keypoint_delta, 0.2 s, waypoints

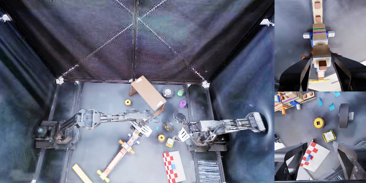R 278 1061 201, -41 91 -4, 70 34 63, 57. L 33 1115 226, -16 97 -20, 78 0 -63, 31. Camera 1245, 3 91 42, 100 -3 0

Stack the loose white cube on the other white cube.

R500500500497499497503502503 L499501501488500509510500492
